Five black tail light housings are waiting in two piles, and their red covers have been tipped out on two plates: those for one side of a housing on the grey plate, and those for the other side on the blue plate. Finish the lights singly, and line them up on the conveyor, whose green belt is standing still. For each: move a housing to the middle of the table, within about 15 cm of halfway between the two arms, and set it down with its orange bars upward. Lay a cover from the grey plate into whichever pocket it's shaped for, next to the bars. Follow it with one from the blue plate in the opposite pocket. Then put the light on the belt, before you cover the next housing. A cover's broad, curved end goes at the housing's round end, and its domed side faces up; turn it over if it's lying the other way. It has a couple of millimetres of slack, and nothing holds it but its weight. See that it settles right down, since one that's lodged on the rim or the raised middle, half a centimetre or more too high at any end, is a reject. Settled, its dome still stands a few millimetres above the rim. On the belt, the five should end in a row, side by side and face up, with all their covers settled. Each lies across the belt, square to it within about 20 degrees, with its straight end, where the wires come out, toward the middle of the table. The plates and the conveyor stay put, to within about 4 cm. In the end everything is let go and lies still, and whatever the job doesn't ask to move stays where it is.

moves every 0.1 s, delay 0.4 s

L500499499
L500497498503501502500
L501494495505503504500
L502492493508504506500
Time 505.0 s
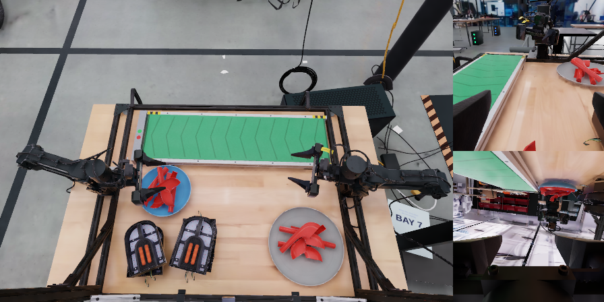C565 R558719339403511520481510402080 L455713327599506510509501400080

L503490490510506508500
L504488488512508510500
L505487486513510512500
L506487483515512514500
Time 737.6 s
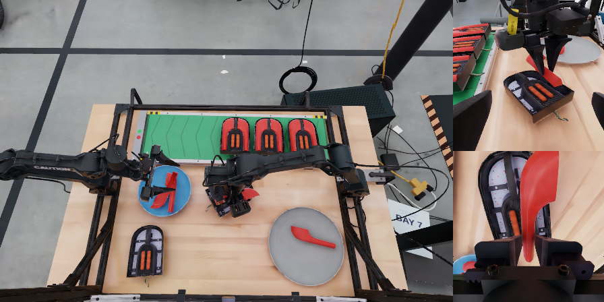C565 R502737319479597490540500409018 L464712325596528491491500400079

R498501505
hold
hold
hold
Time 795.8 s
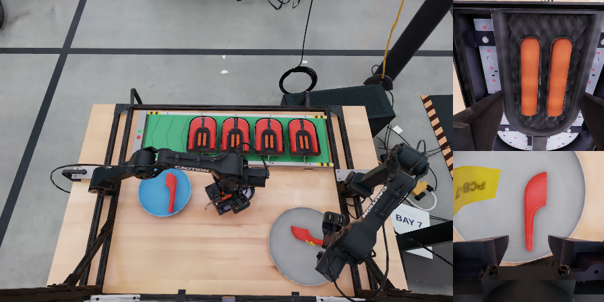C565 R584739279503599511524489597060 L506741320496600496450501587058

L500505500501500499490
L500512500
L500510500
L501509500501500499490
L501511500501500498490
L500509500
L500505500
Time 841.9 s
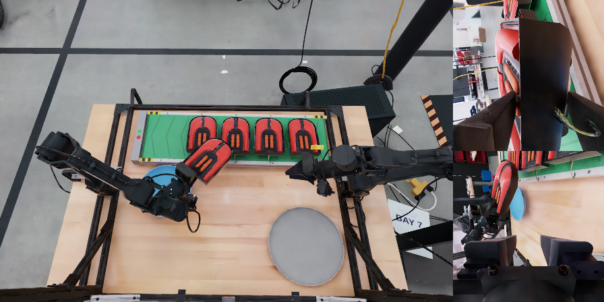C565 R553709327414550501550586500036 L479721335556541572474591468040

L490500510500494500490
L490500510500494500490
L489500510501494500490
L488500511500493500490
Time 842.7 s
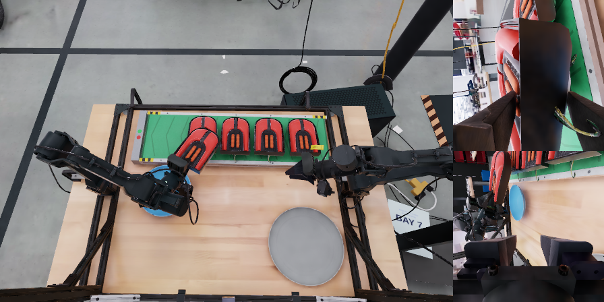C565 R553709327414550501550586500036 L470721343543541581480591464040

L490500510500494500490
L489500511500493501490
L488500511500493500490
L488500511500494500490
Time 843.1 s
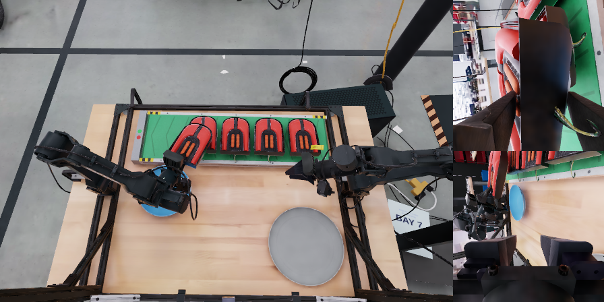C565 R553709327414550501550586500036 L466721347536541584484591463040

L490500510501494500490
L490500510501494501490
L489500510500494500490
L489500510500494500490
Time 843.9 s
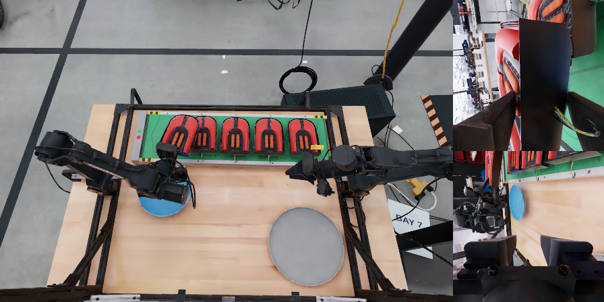C565 R553709327414550501550586500036 L458720356520540589490591461040

L492508508500496501490
L491510508500495500490
L492510507501496500490
L492510507501495500490
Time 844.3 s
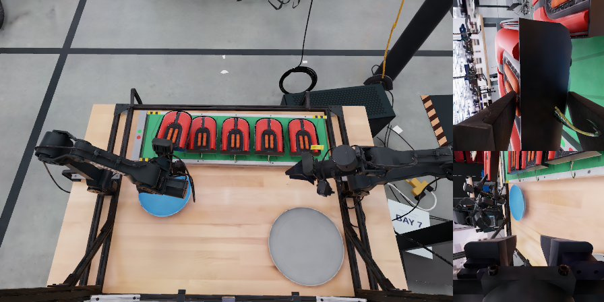C565 R553709327414550501550586500036 L454721360513540591493591460040

L492510508500495501490
L492509508500495501490
L492509507500496500490
L496512504
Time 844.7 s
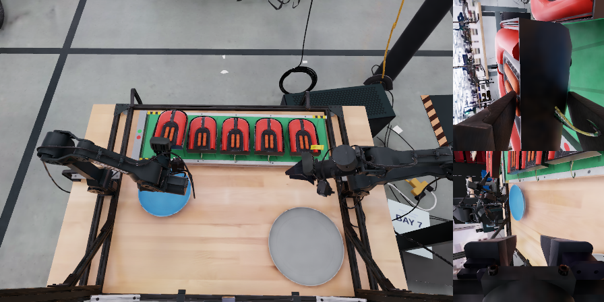C565 R553709327414550501550586500036 L451725363507540591496592460040

L499514501
L500511500
L500511500
L500513500
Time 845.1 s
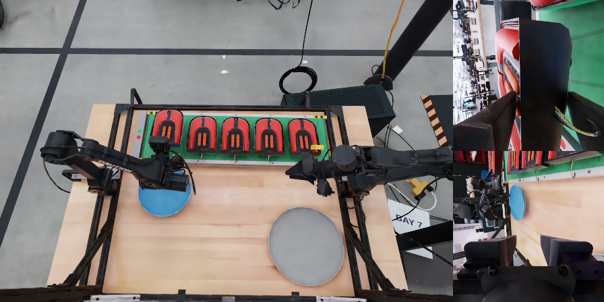C565 R553709327414550501550586500036 L448729365502540592499592460040

L499510500
L499511500
L500513500
L500510500
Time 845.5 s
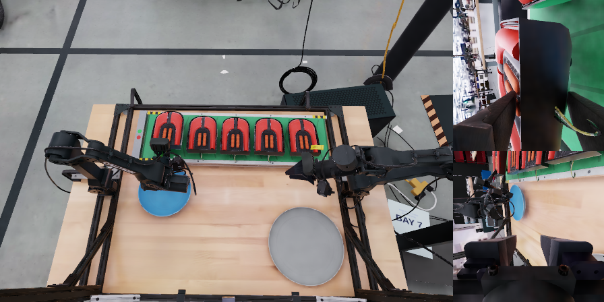C565 R553709327414550501550586500036 L448734365502540591499592460040

L500507500
L500506500
L499506500
L499506500
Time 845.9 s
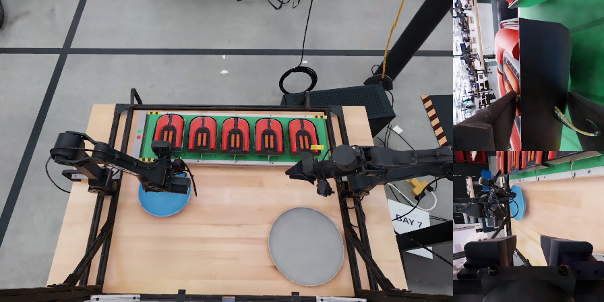C565 R553709327414550501550586500036 L448738365502540591499591460040

L500503500500500501514
L500501500500500501512
L500501500500500500511
hold
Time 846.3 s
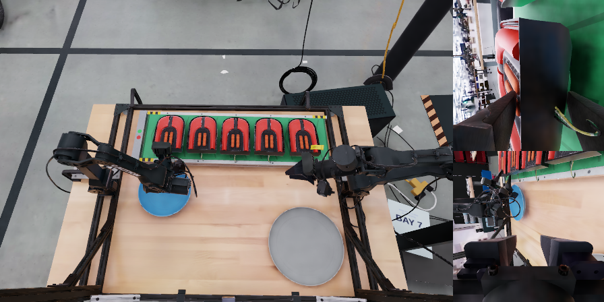C565 R553709327414550501550586500036 L447740365502540592499592460040

hold
hold
L499498494
L499496489
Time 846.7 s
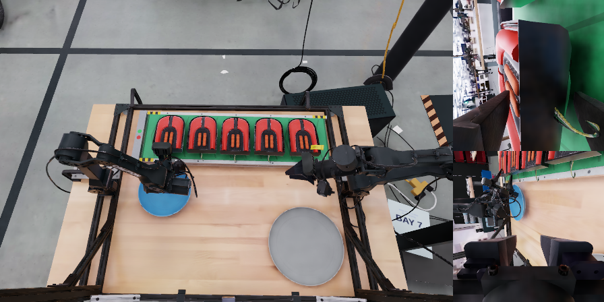C565 R553709327414550501550586500036 L448740365502540592499592460050

L500495489
L499495489
L500495487
L499495488
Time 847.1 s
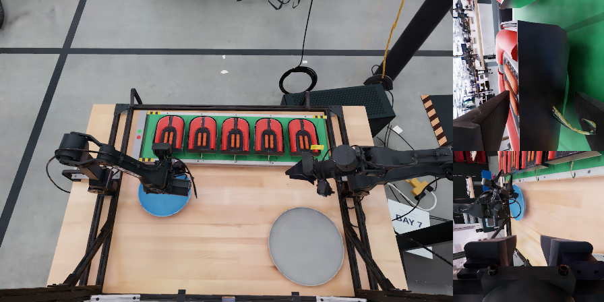C565 R553709327414550501550586500036 L447739363502540592498592460050

L500480494
L500465499
L499456500500500501529
L499456500500500501529
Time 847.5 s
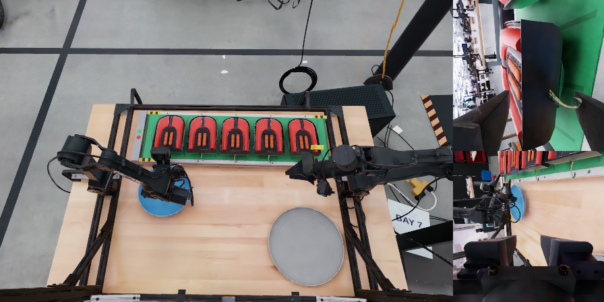C565 R553709327414550501550586500036 L447737359502539592499592461050

L500473500500500500518
L499491500
hold
hold
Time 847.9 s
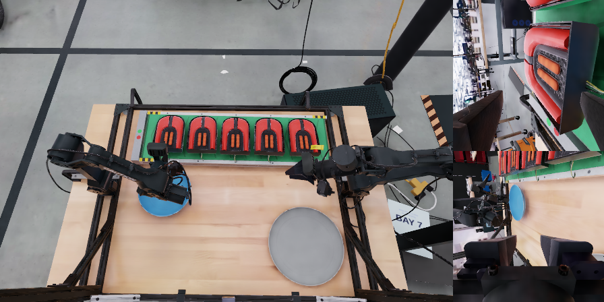C565 R553709327414550501550586500036 L448722358501539592498592461076

hold
hold
hold
hold
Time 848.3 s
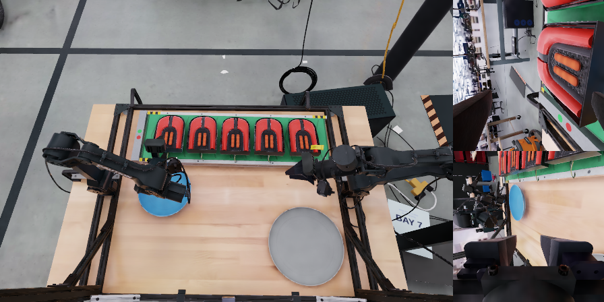C565 R553709327414550501550586500036 L448719358501539592498592461078

hold
hold
hold
hold
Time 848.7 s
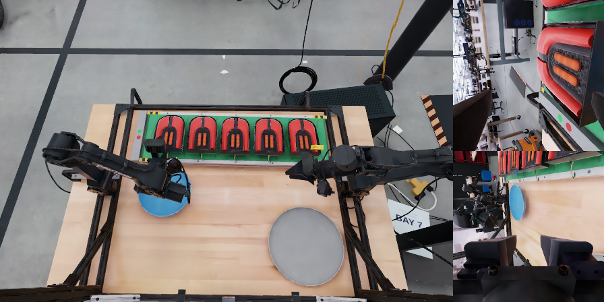C565 R553709327414550501550586500036 L448719358501539592498592461078

hold
hold
hold
hold
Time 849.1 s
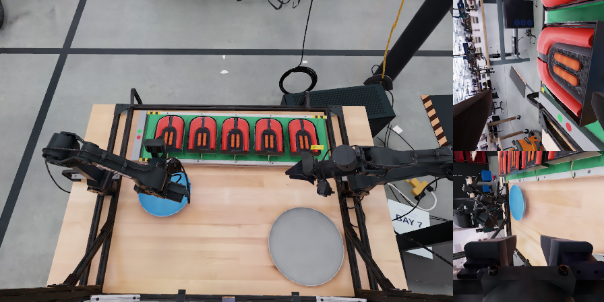C565 R553709327414550501550586500036 L447719358501539592498592461078

done
